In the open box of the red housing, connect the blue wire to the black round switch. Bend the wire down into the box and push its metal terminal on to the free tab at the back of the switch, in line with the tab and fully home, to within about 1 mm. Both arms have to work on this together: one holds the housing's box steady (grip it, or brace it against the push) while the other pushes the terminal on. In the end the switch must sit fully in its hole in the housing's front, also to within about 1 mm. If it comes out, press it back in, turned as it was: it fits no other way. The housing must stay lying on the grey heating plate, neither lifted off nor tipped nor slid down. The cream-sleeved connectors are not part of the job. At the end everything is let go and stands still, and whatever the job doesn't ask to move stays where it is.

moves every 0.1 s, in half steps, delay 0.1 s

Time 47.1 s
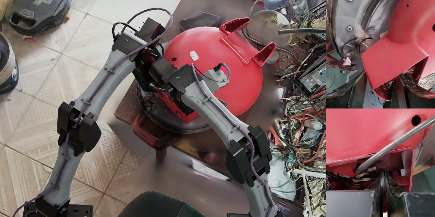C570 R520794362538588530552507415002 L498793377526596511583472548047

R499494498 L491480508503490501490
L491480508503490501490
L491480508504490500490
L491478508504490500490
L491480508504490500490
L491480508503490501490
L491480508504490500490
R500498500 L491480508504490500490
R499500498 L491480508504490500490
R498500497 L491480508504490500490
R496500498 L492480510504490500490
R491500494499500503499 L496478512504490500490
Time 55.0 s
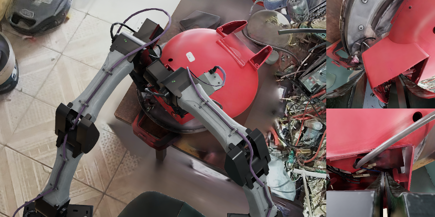C570 R515793360534588532552511415002 L494792376520597513583476550047

R444504461488490514499 L538488540513490483490
R444504461488490514499 L539488542515490482490
R443506460488490514499 L540486543515490482490
R440506459487490517499 L540486543515488482490
R439506457487490517499 L541486545514488480490
R439506457487488517499 L544486546515488479490
R438506456485488518499 L545486548515488479490
R435506455485488518499 L545484548515488479490
R434506453485488518499 L546484549517488478490
R434506453484488519499 L547484551517486478490
R431506451484488519499 L548484553517486478490
R429506449485488521499 L549482554519486477490
R500500500500500500499 L500500500500500500490
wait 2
R496500498 L503500501
R496500498500498500514 L503500501
R496500498500498500506 L503500501
R496500498
R496506498 L503500501
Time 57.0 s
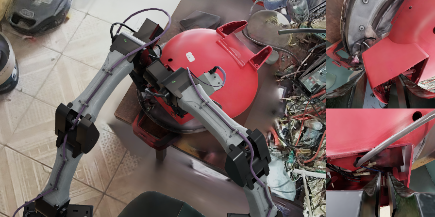C570 R515792360534588532552511415006 L494792376520597513583476550047

R494506501 L503500501
R496506500 L503500501
R496506500 L503500501
R498506504
R500504504 L504500500
R500504504 L504498500
R500504504 L503500501
R500504504 L503500501
R500504504 L503500501
R500504504 L504500502
R500504504 L503500501
R500504504 L503498501
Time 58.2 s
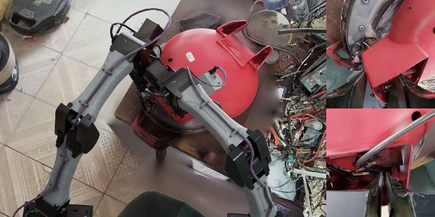C570 R515792360534588532553511416006 L494792376520597513583476550046

R499504503
R498504504 L504498502
R498504504 L503498501
R499504503 L503500501
